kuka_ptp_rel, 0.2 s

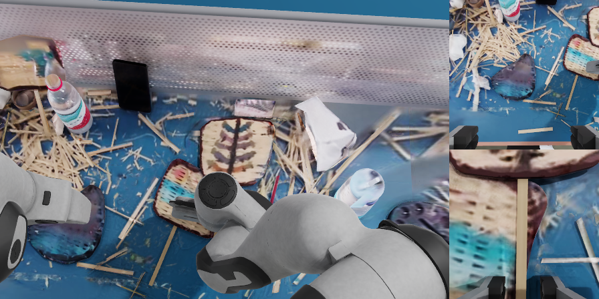R joints 23 30 11 -135 -20 163 105, 392 -1 15, 0 0 -100, -13 -99 0, 29. L joints 0 -39 0 -159 0 120 45, 327 302 304, 1 -1 -100, 0 -100 1, 78. Camera 144 -29 1252, 32 2 -95, 6 -100 0

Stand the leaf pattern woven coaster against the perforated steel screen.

R: GRIP(0.0)
